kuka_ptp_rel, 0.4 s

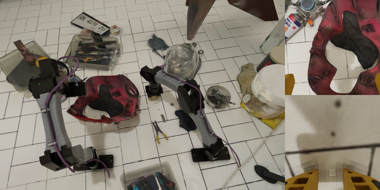R joints 35 139 116 -67 0 33, 380 -43 16, -1 -1 -100, 3 -100 1, 25. L joints 13 77 97 -83 5 10, 274 359 310, 46 1 -89, 3 -100 0, 93. Camera -164 49 984, 50 -2 -87, -7 -100 -2

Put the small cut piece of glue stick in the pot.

R: PTP_REL {A1 0.06, A2 -0.08, A3 -0.18, A4 0.06, A5 0.04, A6 0.05}
R: GRIP(23.8)
